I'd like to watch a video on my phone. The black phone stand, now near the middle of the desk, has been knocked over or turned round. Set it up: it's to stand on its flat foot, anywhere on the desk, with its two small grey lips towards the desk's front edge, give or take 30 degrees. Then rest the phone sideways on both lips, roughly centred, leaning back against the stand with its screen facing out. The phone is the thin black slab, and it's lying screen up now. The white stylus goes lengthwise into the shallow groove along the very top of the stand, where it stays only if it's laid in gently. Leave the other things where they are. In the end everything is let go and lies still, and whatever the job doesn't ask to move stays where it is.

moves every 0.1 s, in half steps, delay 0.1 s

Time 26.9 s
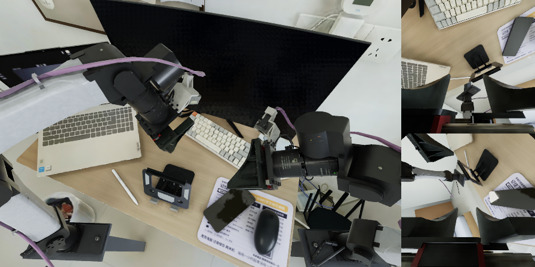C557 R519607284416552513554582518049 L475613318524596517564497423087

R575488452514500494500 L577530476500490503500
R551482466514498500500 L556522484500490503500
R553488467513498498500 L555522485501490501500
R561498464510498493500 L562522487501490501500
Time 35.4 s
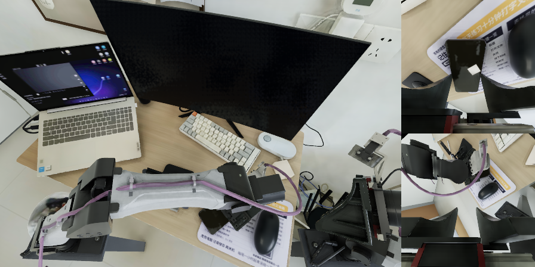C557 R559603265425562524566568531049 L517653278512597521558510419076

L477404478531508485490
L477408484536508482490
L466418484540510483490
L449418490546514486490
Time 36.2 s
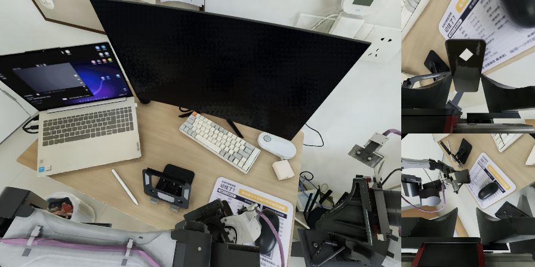C557 R559603265425562524566568531049 L502641267526582550542537417076

L457428534551530490490
L456428533552530491490
L454426531552530494490
L453426535554528498490
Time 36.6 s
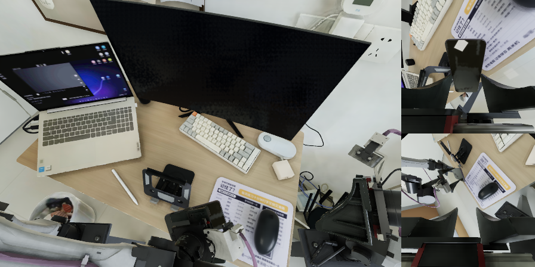C557 R559603265425562524566568531049 L494638269538570561529553421076

L452428537554526498490
L450432541554524504490
L446434543553524508490
L446436548551524515490
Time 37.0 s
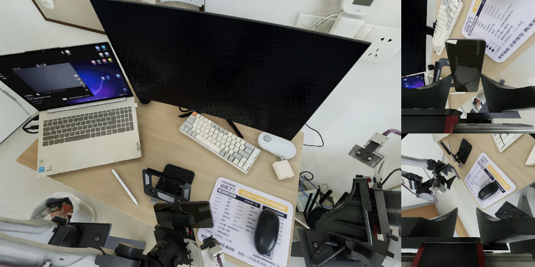C557 R559603265425562524566568531049 L486635273546556569517571431076

L445440550550524520490
L446444551549524521490
L448450550546522524490
L464454538537516519490
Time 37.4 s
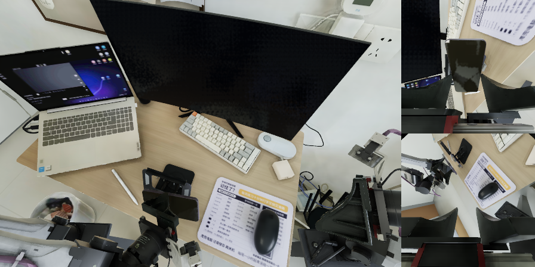C557 R559603265425562524566568531049 L477632279551547572500584445076

L473466535532510516490
L478476535527508512490
L478480532524506509490
L484482532519502506490
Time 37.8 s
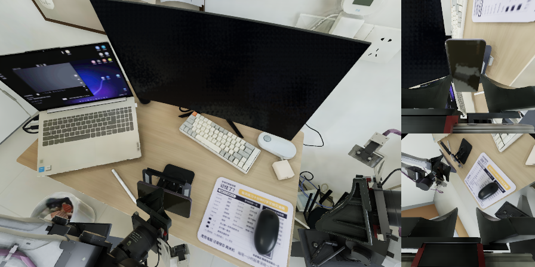C557 R559603265425562524566568531049 L473633282553543573488589456076

L491482527516500504490
L494482524511498500490
L494486521511498500490
L496486519508496500490
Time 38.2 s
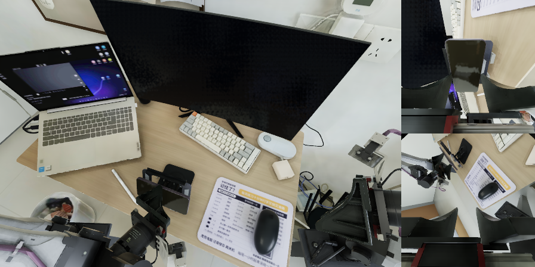C557 R559603265425562524566568531049 L473635284554541573485590460076

L498488517507496498490
L499492518506496497490
L498492517506496497490
L498488514506496500490
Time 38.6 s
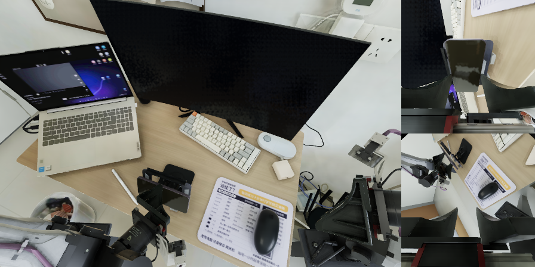C557 R559603265425562524566568531049 L472636285554541574486591460076

L499484510506496500490
L502482510504496498490
L502480510503496497490
L502480510504496496490
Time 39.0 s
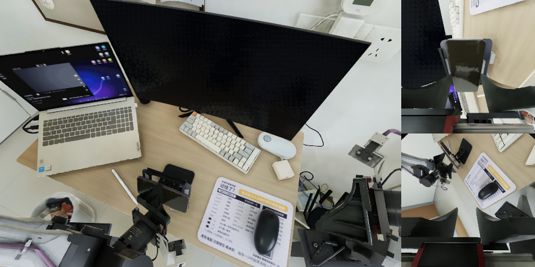C557 R559603265425562524566568531049 L472637285553541574485591461076

L502480510504496496490
L502480510504496496490
L502480510504496496490
L502480510503496497490
L499480510503496497490
L500480508503496497490
L502480510504496496490
L502480510504496496490
L502480510504496496490
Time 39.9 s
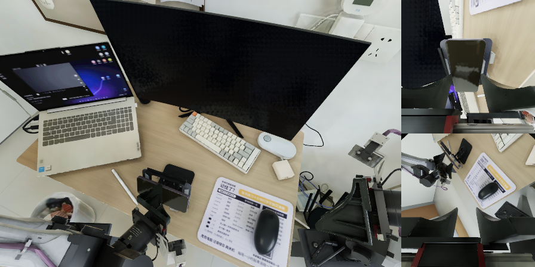C557 R559603265425562524566568531049 L472637285553541574485591461076

L502480510504496496490
L502480510504496496490
L500480508503496497490
L499480510503496497490
L502480510503496497490
L502480510504496496490
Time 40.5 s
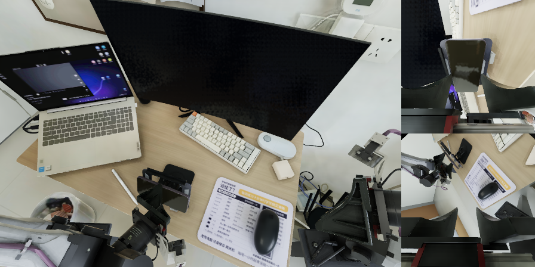C557 R559603265425562524566568531049 L472637285553541574484591461076

L502480510504496496490
L502480510504496496490
L502480510504496496490
L502480510504496496490
L502480510504496496490
L500486511503496497490
L502490513503496497490
L502502516503496497490
L502508518
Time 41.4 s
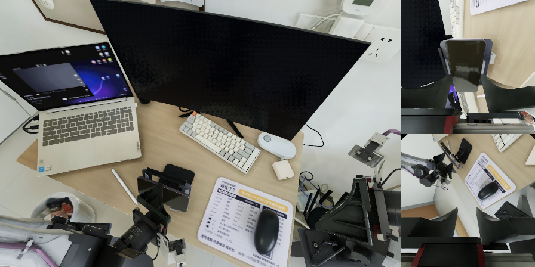C557 R559603265425562524566568531049 L473638286554540574486591461076

L499504516
L500502511
L503500508
L503498508
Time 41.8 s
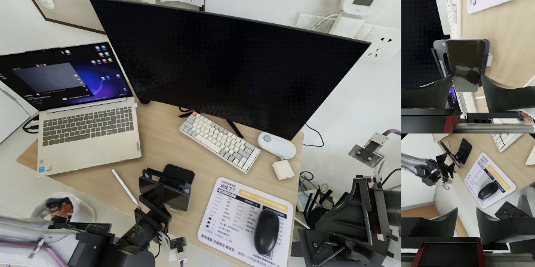C557 R559603265425562524566568531049 L472641287553540575486591461076

L500500506
L500500506
L500496506
L502494504
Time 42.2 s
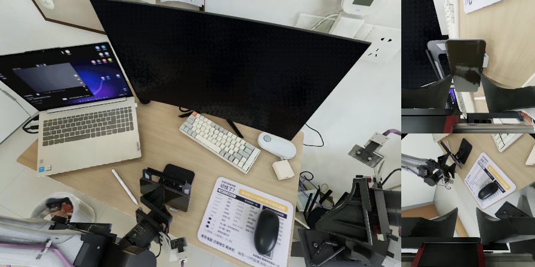C557 R559603265425562524566568531049 L472643287553540575485591461076

L502496504
L500496506
L500494506
L499494504
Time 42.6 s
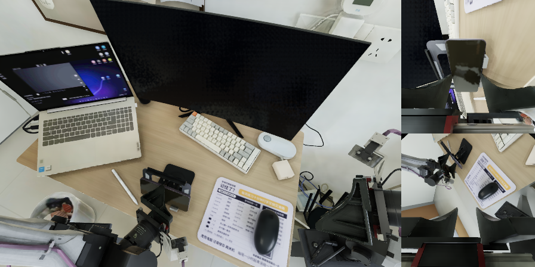C557 R559603265425562524566568531049 L472643287553540575486591462076

L499492504
L500492506
L500492506
L499492504
L499492504
L500492506
L500492506
L499492504
L500492503
L500492506
L500492506
L500492506
L500492503
L500492503
L500492503
L500492506
L502492504
L500492503
L500492503
L500492503
L500492503
L500492503
L500492503501498499514
L500492503501498499511
L500492503501498499510
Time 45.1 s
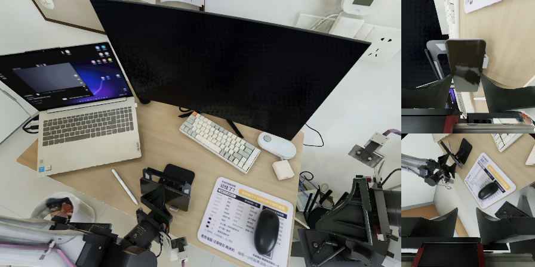C557 R559603265425562524566568531049 L472643287553539575486591462085

L500494503
L501494501
L501494501
L501492496
